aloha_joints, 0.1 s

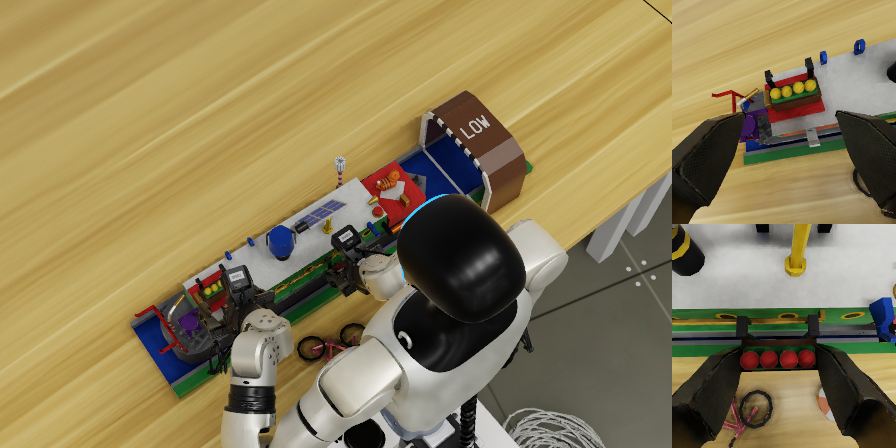R joints 4 16 27 -30 45 74 -74, 233 -25 96, 60 -3 -80, -4 -100 1, 54. L joints -3 51 -8 -43 -83 64 52, 277 168 158, 75 -5 -66, -22 -96 -18, 70. Camera -308 417 1554, 37 -29 -88, -62 -79 0
[-0.057, 0.896, -0.134, -0.747, -1.448, 1.115, 0.909, 0.87, 0.063, 0.279, 0.477, -0.518, 0.780, 1.283, -1.295, 0.67]

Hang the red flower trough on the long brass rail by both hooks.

[-0.096, 0.821, -0.091, -0.689, -1.661, 1.071, 1.099, 0.88, 0.068, 0.283, 0.480, -0.517, 0.771, 1.282, -1.293, 0.54]
